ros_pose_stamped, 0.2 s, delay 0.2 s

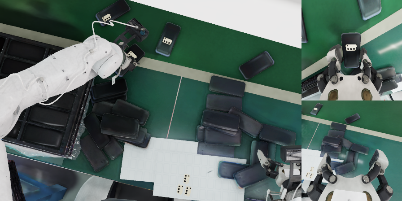R 354 -349 163, 78 22 -58, 27 -96 0, 120. L 547 152 36, 32 -19 -93, -51 -86 -1, 54. Camera 237 2 1148, 17 4 -99, 24 -97 0
right_pose: {position: {x: 0.3537, y: -0.3488, z: 0.1633}, orientation: {x: -0.881, y: -0.122, z: -0.453, w: 0.062}}
right_gripper: {position: 0.1202}
left_pose: {position: {x: 0.5469, y: 0.1524, z: 0.0358}, orientation: {x: 0.946, y: -0.262, z: 0.184, w: 0.048}}
left_gripper: {position: 0.0541}

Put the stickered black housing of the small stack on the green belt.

left_pose: {position: {x: 0.5584, y: 0.1489, z: 0.0458}, orientation: {x: 0.951, y: -0.242, z: 0.188, w: 0.044}}
left_gripper: {position: 0.0432}
